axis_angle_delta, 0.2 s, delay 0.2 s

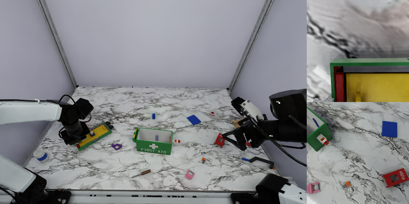R 162 -285 236, 58 43 -69, 60 -80 0, 95. L 245 345 41, 19 19 -96, 65 -76 -2, 14. Camera -175 -1 643, 76 0 -65, 1 -100 1

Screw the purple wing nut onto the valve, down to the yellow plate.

right position: 0.0 0.0 0.0; rotation: 0.18 -0.98 0.02 0.1
left position: -0.4 -5.2 4.7; rotation: -0.14 0.29 -0.95 13.0; gripper: 5.5
